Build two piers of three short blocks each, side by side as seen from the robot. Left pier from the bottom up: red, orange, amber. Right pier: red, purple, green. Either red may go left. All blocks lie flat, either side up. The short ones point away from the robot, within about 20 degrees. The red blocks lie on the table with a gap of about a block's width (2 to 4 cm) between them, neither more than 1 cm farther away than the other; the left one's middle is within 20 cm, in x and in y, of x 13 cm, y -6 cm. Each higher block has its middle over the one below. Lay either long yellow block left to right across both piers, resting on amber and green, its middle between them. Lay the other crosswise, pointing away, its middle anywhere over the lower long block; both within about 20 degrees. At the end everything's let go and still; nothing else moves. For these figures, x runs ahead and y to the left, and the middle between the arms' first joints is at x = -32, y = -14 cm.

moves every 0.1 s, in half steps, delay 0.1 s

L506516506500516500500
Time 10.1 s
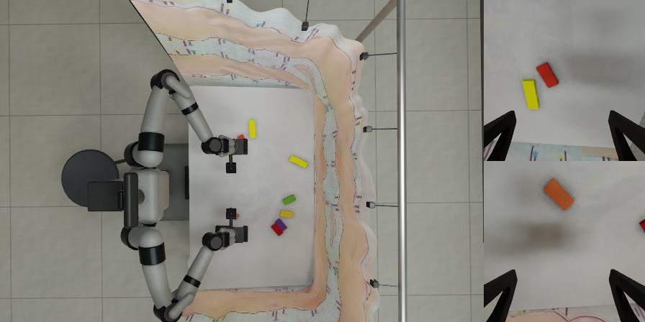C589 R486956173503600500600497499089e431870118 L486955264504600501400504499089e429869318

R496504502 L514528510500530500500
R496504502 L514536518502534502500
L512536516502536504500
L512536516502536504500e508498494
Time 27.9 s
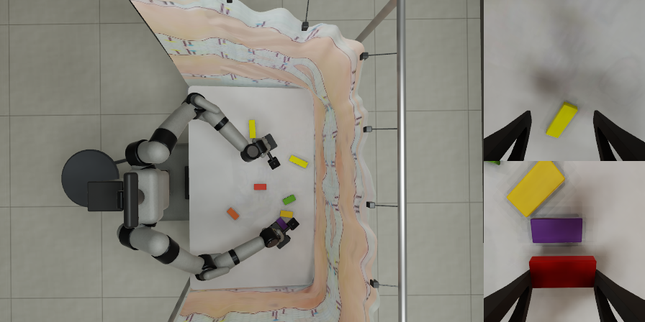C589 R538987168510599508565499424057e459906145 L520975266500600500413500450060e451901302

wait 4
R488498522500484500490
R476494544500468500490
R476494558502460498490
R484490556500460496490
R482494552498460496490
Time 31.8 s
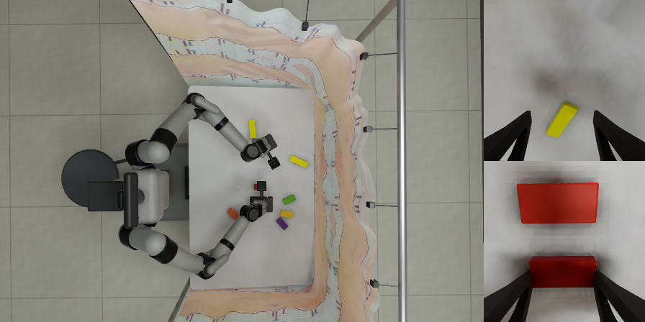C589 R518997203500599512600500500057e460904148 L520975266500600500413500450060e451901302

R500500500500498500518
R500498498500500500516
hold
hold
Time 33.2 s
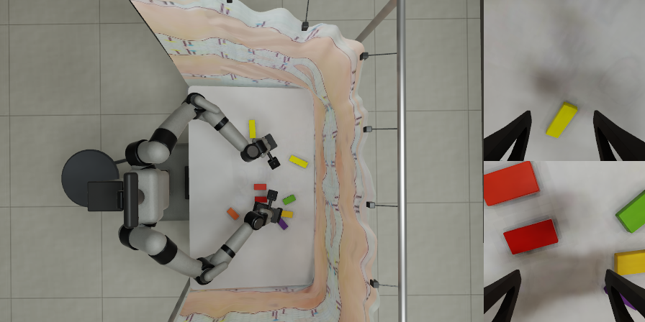C589 R527987193508598515595498468083e458902143 L520975266500600500413500450060e451901302

R528496448506536498506
R528498444504538500500
R526504438502540500500
R526504448504536500500
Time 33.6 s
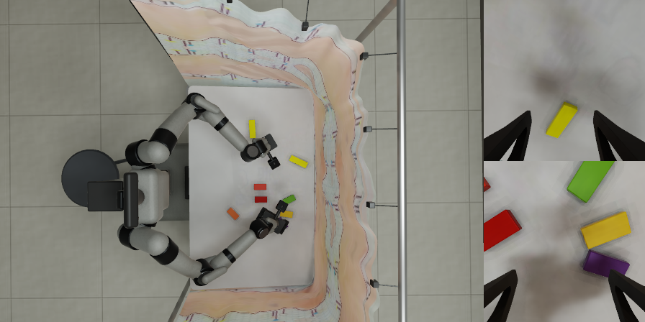C589 R534985182514598516583497444088e457905142 L520975266500600500413500450060e451901302

R514504472504522502500
R510506474502520502500
R514506482504520500500
R516506478502520500500
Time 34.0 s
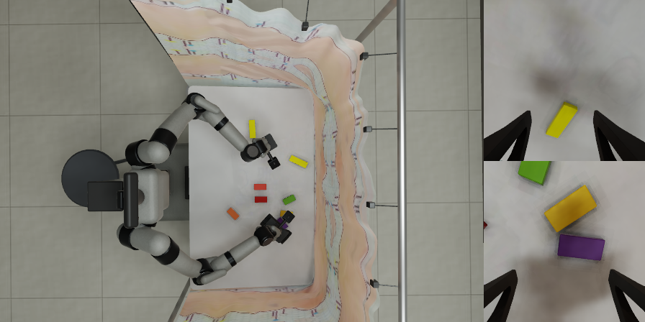C589 R538985175517597516573498432088e457907142 L520975266500600500413500450060e451901302

R508508482502516500500
R504504492502510500500
R502508498
R502512502502504502500
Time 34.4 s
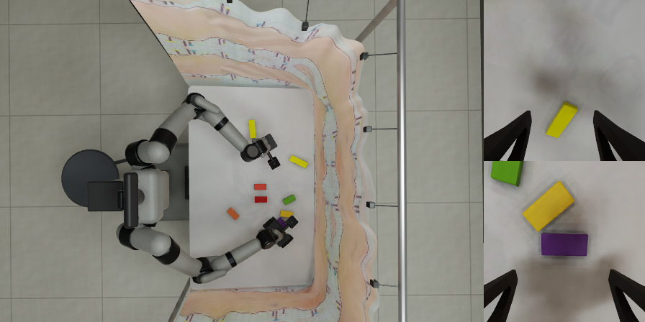C589 R539986173518597515568499427088e457909143 L520975266500600500413500450060e451901302

R504512502
R504512500500504500500
R506512500
R506512502500502498500
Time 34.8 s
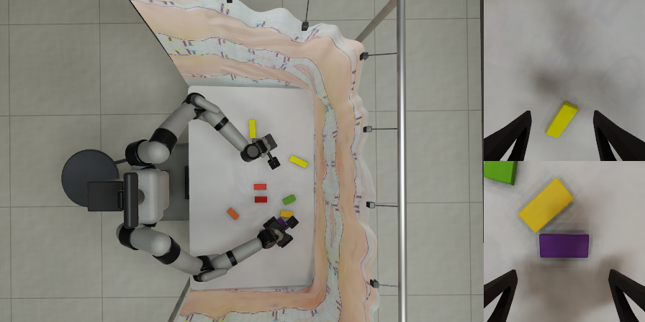C589 R540988172518597515566499425088e457910144 L520975266500600500413500450060e451901302

R506506502
R504502500
hold
hold
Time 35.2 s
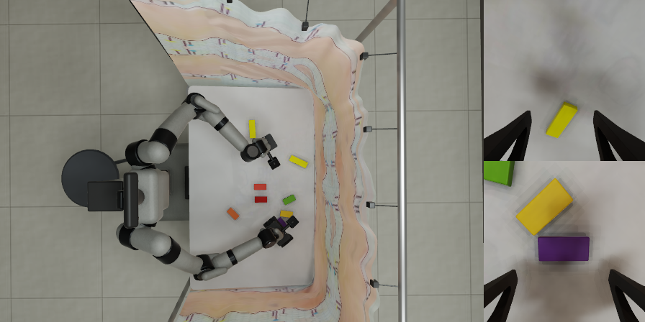C589 R540989173518597515566499425088e457911145 L520975266500600500413500450060e451901302

hold
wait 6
R508514508
R516528516
R510530520
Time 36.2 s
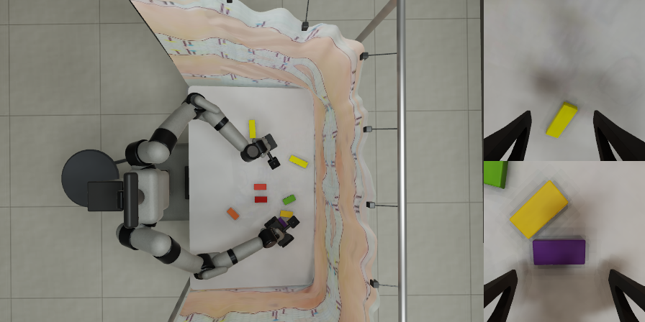C589 R542992172519597514565498424088e458911147 L520975266500600500413500450060e451901302

R508522518
R506518508
R502522506
R500514508504498502460
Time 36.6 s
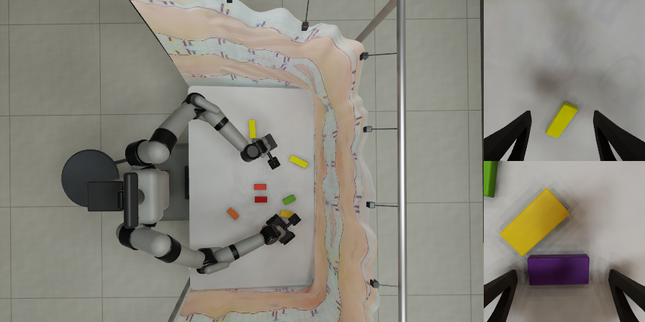C589 R544997174520597514565497424088e460913151 L520975266500600500413500450060e451901302

R498504508504498502460
R498498502502500502460
R498498500500500502460
R498500500500500502460
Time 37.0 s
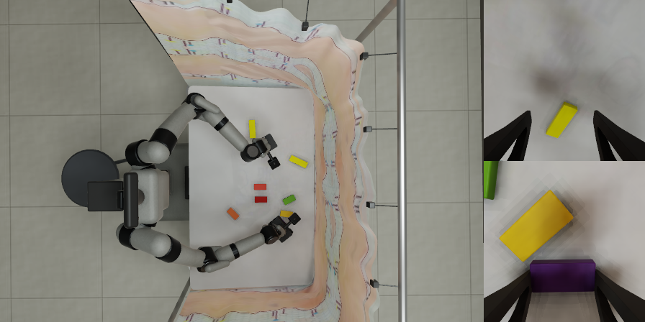C589 R544997175519597515566499425057e460913152 L520975266500600500413500450060e451901302

R498500502500500502460
R496484502
R498468502
R500450502
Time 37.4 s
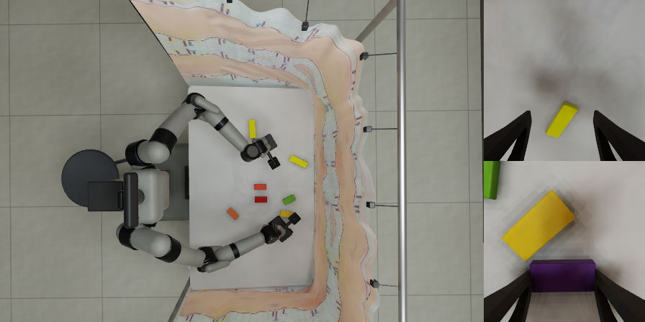C589 R543995177518597517566500425057e460912151 L520975266500600500413500450060e451901302

R500442490
R500464492
R500488496
R494500498
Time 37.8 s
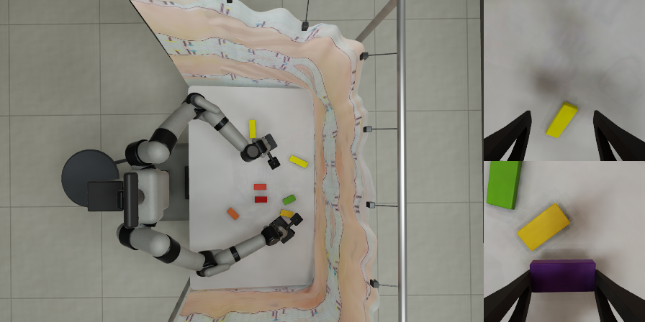C589 R545987176520597516566499425057e460910149 L520975266500600500413500450060e451901302

R494502500
R494504498
R494502498
R496502498
hold
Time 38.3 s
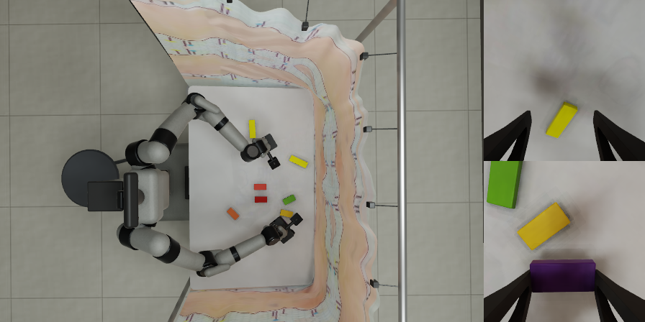C589 R544987176519597516566499425057e460909149 L520975266500600500413500450060e451901302

hold
hold
R484494518500484500490
R468488536500468500490
R464488546502462498490
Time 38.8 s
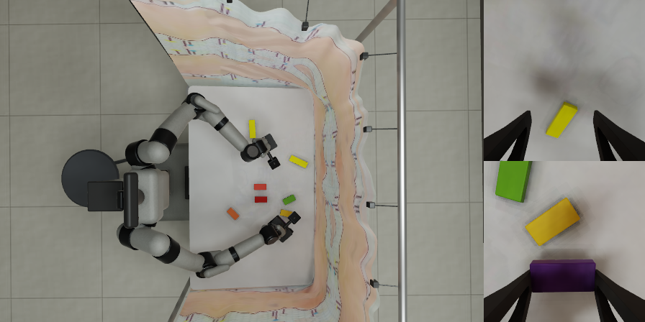C589 R539988180515597517574501433057e459908147 L520975266500600500413500450060e451901302

R470486542502462496490
R468492542500462496490
R468496542500460498490
R468496544500460498490
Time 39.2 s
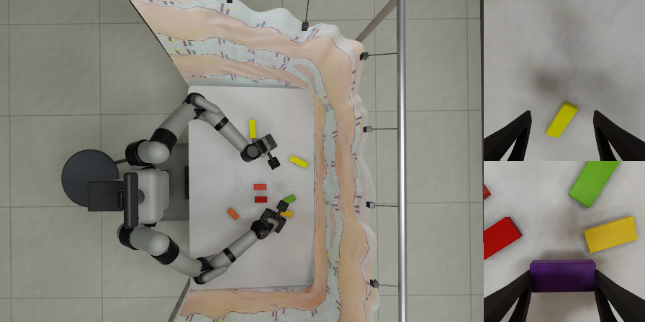C589 R530988190509597523590502456057e457906142 L520975266500600500413500450060e451901302

R470494542500462496490
R470498546500460496490
R472502542500462496490
R486498526500478496490
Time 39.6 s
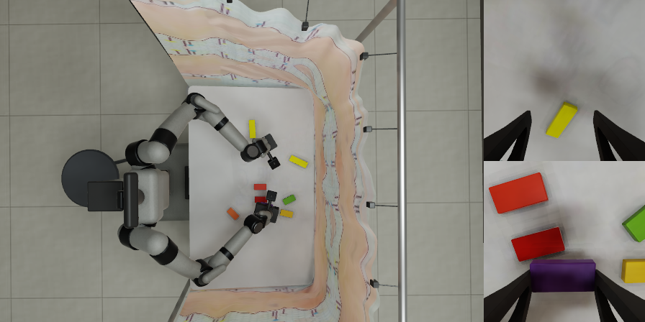C589 R522989199503597524598501481057e457903142 L520975266500600500413500450060e451901302

R490500520500482496490
R490504520500478496490
R486508524500478498490
R492506520500484498490
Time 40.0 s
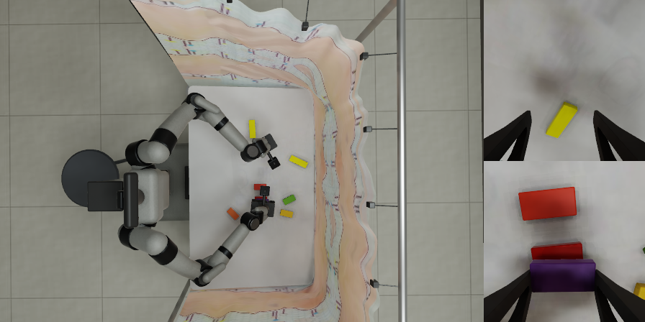C589 R518990202501597524600501494057e457903142 L520975266500600500413500450060e451901302

R500500514500490498490
R502504508500494498490
R506508506
R506512504
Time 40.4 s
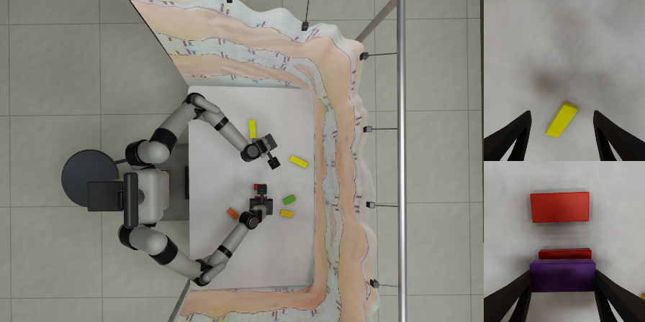C589 R518991203500597523600500498057e457903142 L520975266500600500413500450060e451901302

R506510506502496498490
R504510508
R504512506
R506508506
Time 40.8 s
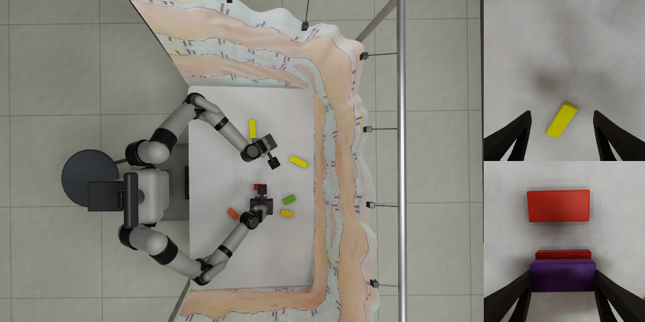C589 R518993203500597524600500499057e457904143 L520975266500600500413500450060e451901302

R506502508
R508498506
R508498506
R508498506
R508498506
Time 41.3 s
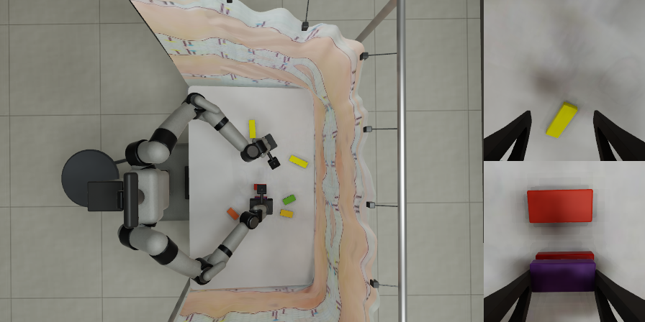C589 R518994203500597524600500500057e457904143 L520975266500600500413500450060e451901302

R504500504
hold
hold
hold
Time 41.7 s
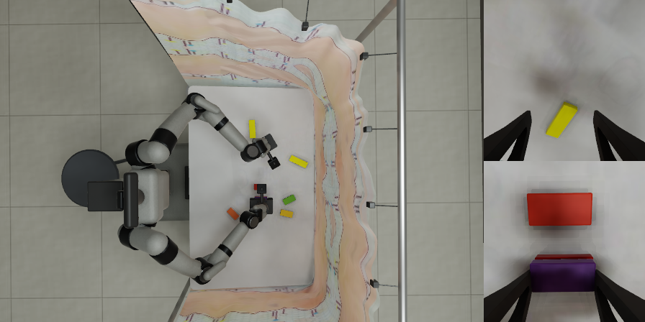C589 R518994204500597524600500500057e457904143 L520975266500600500413500450060e451901302

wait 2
R500500502500498500518
R500500500500498500518
R500498500500500500516
hold
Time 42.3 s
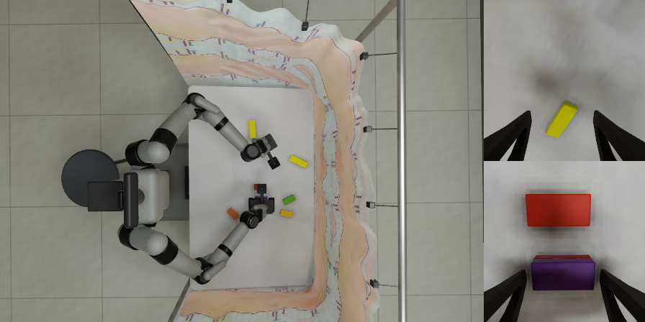C589 R518994204500597524600499501073e457904143 L520975266500600500413500450060e451901302

hold
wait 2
R498478498498498500500
R496458496498494500500
R478456490494480498496
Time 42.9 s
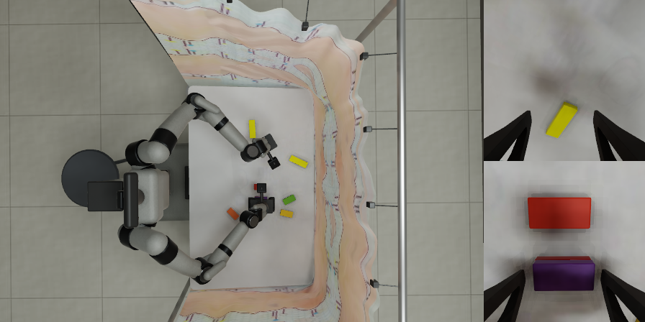C589 R518990206500597525600499504073e457902142 L520975266500600500413500450060e451901302

R460472468490472496500
R446486464488466496493
R446490464488466496500
R448490466488468496494
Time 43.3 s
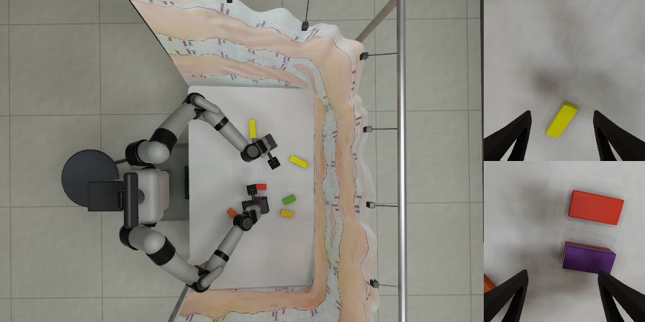C589 R508987201498598517597497526065e454894136 L520975266500600500413500450060e451901302

R452488466490468496500
R448492468490466496495
R448496466488466496500
R448496468488466496500
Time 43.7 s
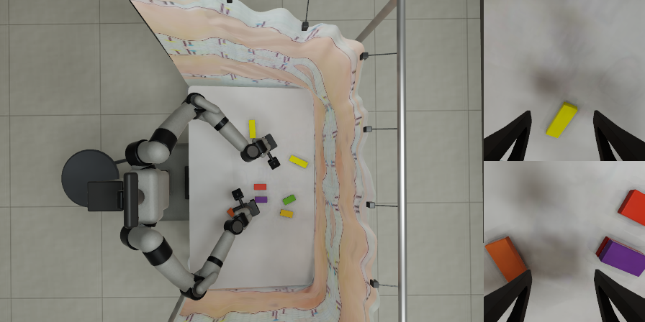C589 R497986195498600510588497548058e451887132 L520975266500600500413500450060e451901302

R452498470490470496500
R470498480494482498500
R476500484496484498500
R476500486494482496500
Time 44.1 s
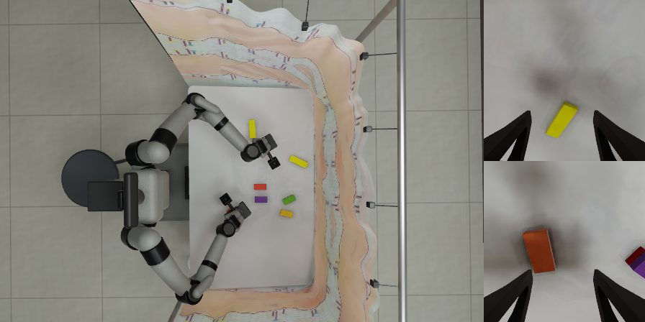C589 R491986191499600504578498562058e448883130 L520975266500600500413500450060e451901302

R472502486494484498500
R480502488496486498500
R488500492498490498500
R492504496
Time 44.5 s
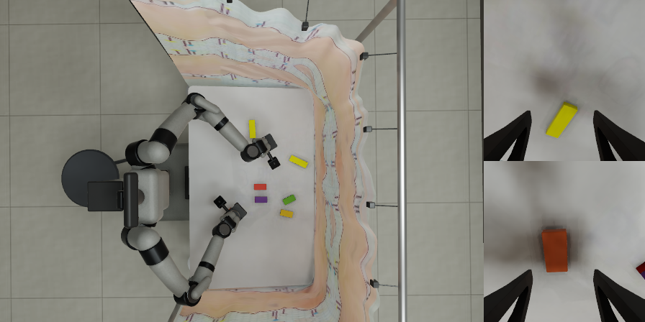C589 R486987188500600500572500569058e447881129 L520975266500600500413500450060e451901302

R496508500
R496512500500496500500
R494512500
R494516496
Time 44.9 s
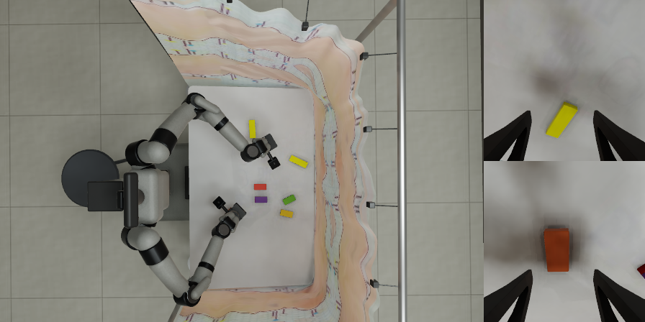C589 R486987187501600500571499570058e447881129 L520975266500600500413500450060e451901302

R494514498
R496510500
R496506502
R498504502
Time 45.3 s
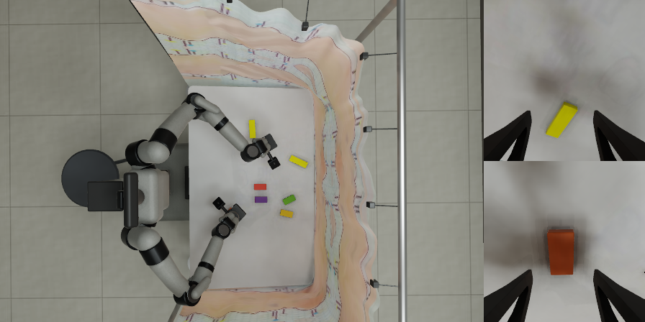C589 R486989187501600500571500570058e447882129 L520975266500600500413500450060e451901302

R496504502
R496504502
R496502502
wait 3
R498516500
R496530500500498500500
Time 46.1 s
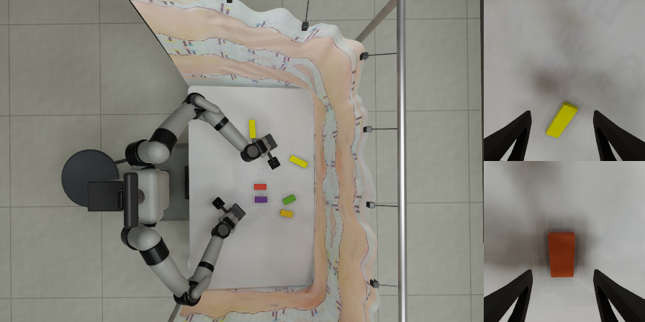C589 R486990187501600500571499570058e447883129 L520975266500600500413500450060e451901302

R494532500
R494526502
R500522502
R500522502
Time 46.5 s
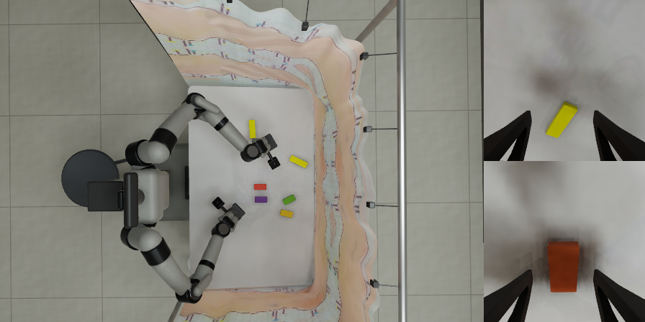C589 R485996187501600500571500571058e448886130 L520975266500600500413500450060e451901302

R500512502500500500460
R502502502500500500460
R504498500500500498460
R504498500500500498474
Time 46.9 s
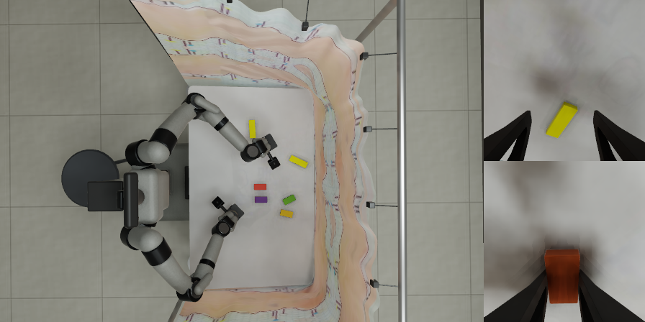C589 R485998187501600500570500571027e448888131 L520975266500600500413500450060e451901302

R502498500500500500474
R502498500500500500474
R502482500
R500468500
R516450516500484500490
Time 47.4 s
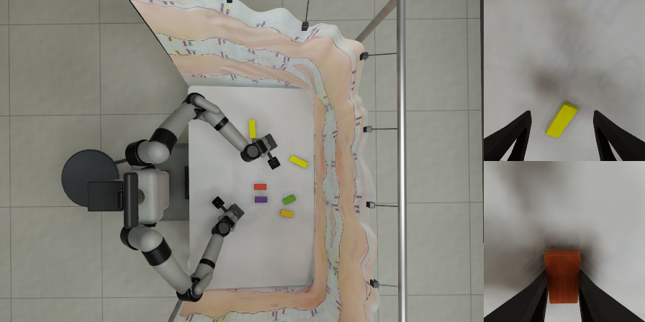C589 R485995189501600501569498572027e449886131 L520975266500600500413500450060e451901302

R532444524498470500490
R530462516500478500490
R520484506500494498490
R506498496
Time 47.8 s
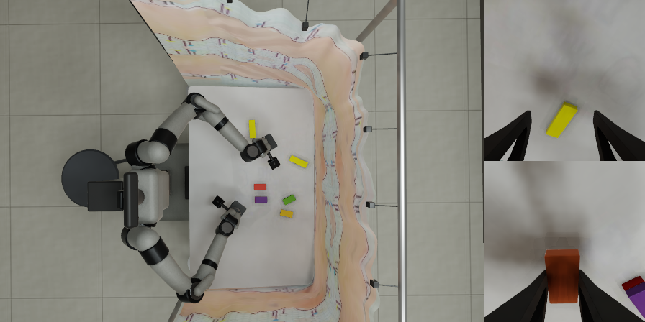C589 R489988191501600501559499581027e450882131 L520975266500600500413500450060e451901302

hold
hold
R522494518498488500490
R544486538500474500490
R538486536502478498490
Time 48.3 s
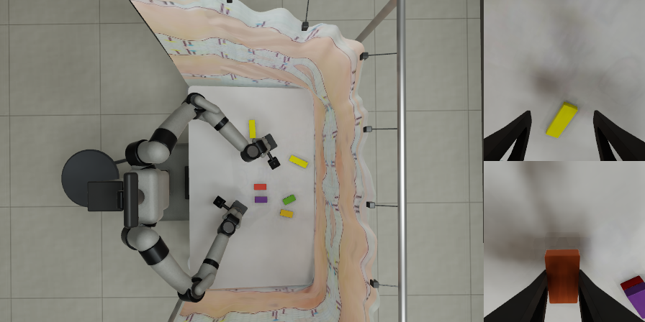C589 R491988194499600500552501585027e452883134 L520975266500600500413500450060e451901302

R540488536500478498490
R548496540498472500490
R550494542500476498490
R544494552502474498490
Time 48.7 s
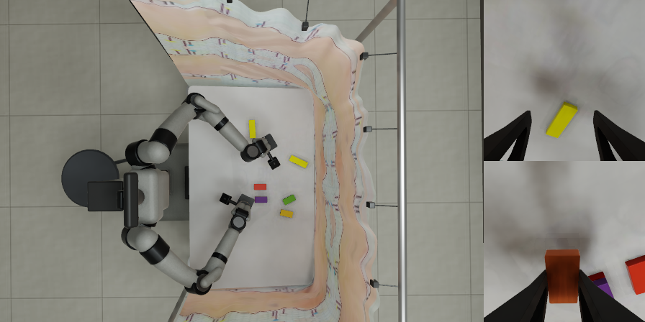C589 R500986201500600500538500593027e458885140 L520975266500600500413500450060e451901302

R546500548500470500490
R548498542500476498490
R542502548502474500490
R540508546500470500490
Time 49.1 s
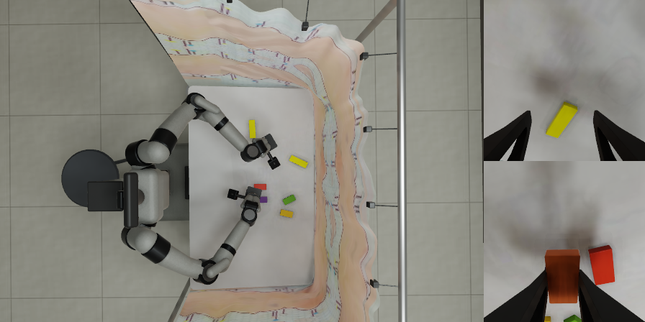C589 R509987209500600499519501598027e463888150 L520975266500600500413500450060e451901302

R542506546500474498490
R518500536504486500490
R514508526504490500490
R516516520502488500490
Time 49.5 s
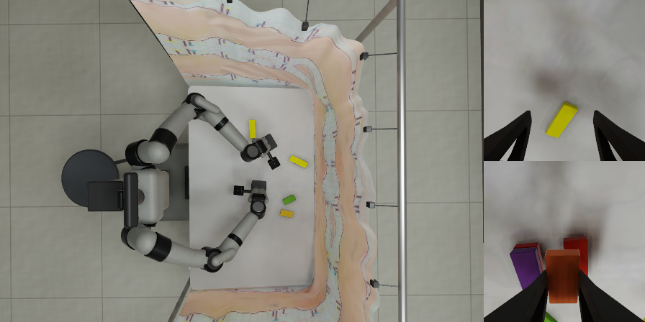C589 R515988215501600499506501600027e467891159 L520975266500600500413500450060e451901302

R518520516500488500490
R510512526504488502490
R506506520504494500490
R504508510
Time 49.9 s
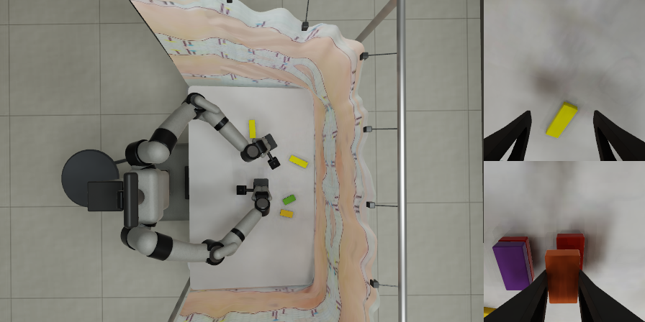C589 R518991217501600499499501600027e468894164 L520975266500600500413500450060e451901302

R500510504
R500512504
R502510504
R502510504
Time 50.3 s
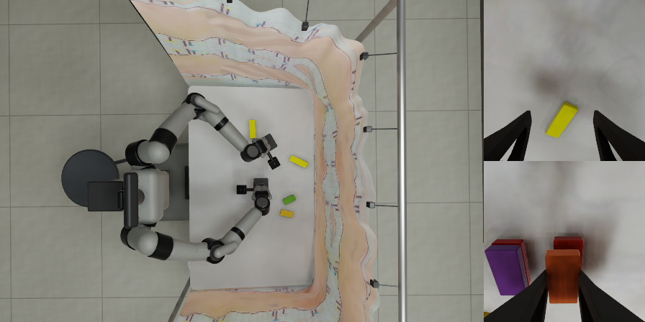C589 R518993217501600499499501600027e468895165 L520975266500600500413500450060e451901302

R502510504
R502508504
R502502504
R502498506
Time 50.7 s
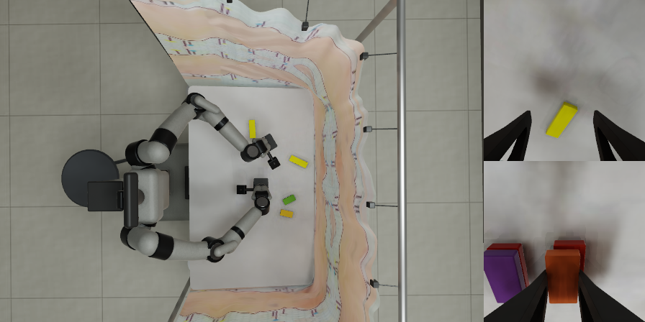C589 R518995217501600499499501600027e468896166 L520975266500600500413500450060e451901302

R502498506
R502498504
R502498504
hold
hold
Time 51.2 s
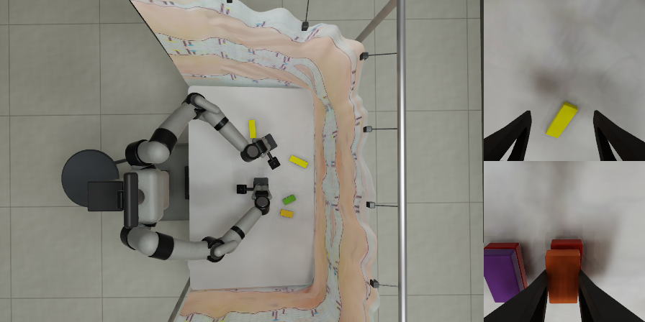C589 R518995218501600500499500600027e468896166 L520975266500600500413500450060e451901302

hold
hold
R500500500500500500518
R500500500500500500518
R500500500500500500516
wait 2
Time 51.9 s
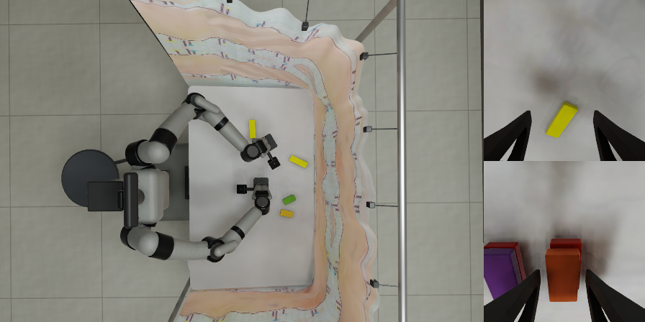C589 R518995218501600500499500600043e468896166 L520975266500600500413500450060e451901302

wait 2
R502478498
R504456496500500498500
R520456474498502488506
R542470438494508478506
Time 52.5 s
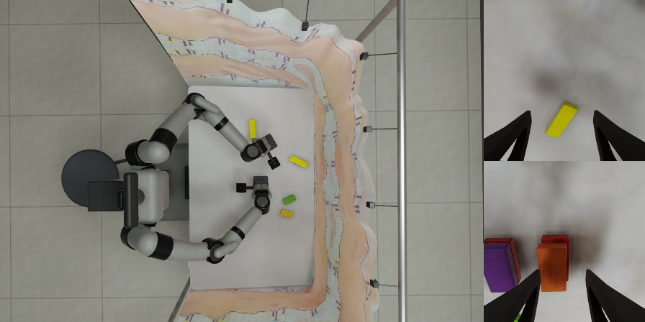C589 R519988220504600502498498600045e468894163 L520975266500600500413500450060e451901302

R538488430494510482500
R536494432496508482506
R540494440498508478505
R540492440498508480500
